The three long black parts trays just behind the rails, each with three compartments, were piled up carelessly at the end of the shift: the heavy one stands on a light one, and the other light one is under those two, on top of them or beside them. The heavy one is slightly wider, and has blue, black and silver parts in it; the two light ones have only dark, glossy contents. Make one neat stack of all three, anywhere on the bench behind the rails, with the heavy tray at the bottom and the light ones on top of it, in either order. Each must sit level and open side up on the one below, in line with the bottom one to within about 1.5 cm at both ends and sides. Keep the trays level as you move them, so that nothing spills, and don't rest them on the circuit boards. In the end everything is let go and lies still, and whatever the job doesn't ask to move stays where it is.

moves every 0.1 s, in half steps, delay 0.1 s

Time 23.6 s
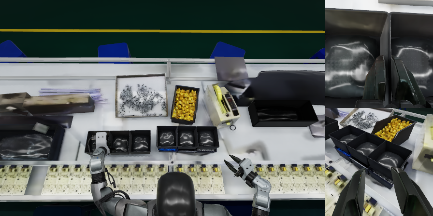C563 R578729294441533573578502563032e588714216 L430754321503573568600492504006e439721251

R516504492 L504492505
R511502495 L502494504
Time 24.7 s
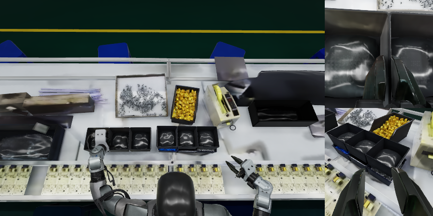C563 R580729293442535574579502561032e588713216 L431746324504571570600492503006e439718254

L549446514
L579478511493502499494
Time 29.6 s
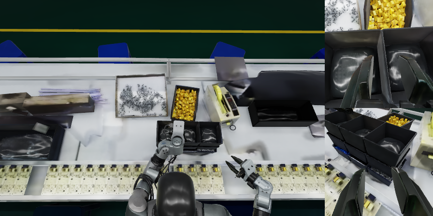C563 R580729293442535574579502561032e588713216 L522733330518563576598493482031e486726274

L468466420538558495500
L467464414539558494500
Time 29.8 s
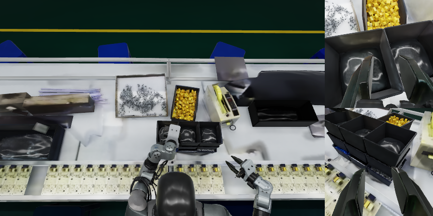C563 R580729293442535574579502561032e588713216 L518731324531555578594495466031e479730271

L475470425532548493500e400518462
L484476443524536495500e411504467
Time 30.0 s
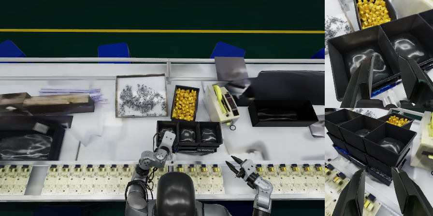C563 R580729293442535574579502561032e588713216 L514729318543546578588499452031e470733267

L500482467513522494500
L509490482504512494500
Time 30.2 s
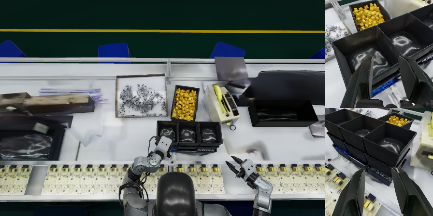C563 R580729293442535574579502561032e588713216 L513727314550542576583501445031e464733266

L505496496
hold
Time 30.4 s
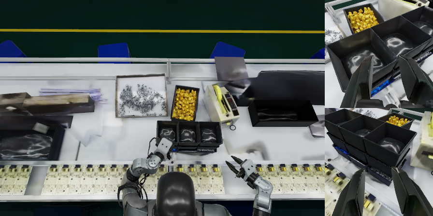C563 R580729293442535574579502561032e588713216 L514727313551541576583500444031e463733265

hold
hold
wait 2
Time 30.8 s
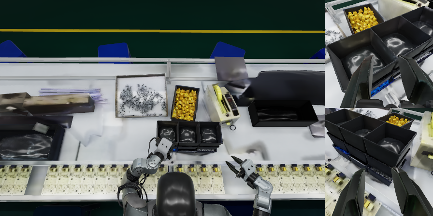C563 R580729293442535574579502561032e588713216 L514727313551541576583500444031e463733265

hold
hold
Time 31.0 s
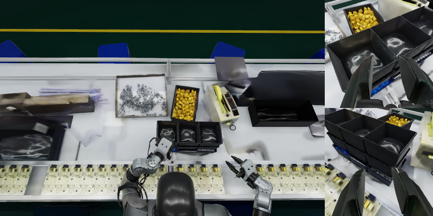C563 R580729293442535574579502561032e588713216 L514727313551541576583500444031e463733265

hold
hold
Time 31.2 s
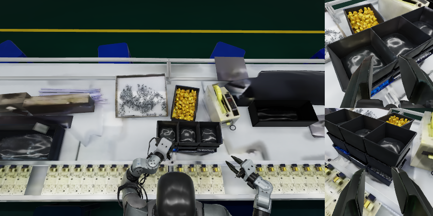C563 R580729293442535574579502561032e588713216 L513727313551541575583500444031e463733265

hold
hold
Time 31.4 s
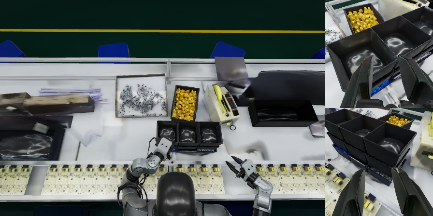C563 R580729293442535574579502561032e588713216 L513727313551541575583500444031e463733265

hold
hold
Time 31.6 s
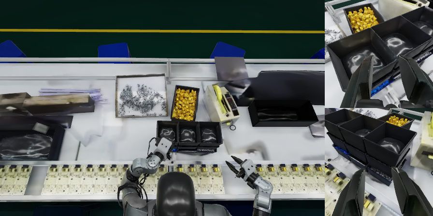C563 R580729293442535574579502561032e588713216 L513727313551541575583500444031e463733265

done
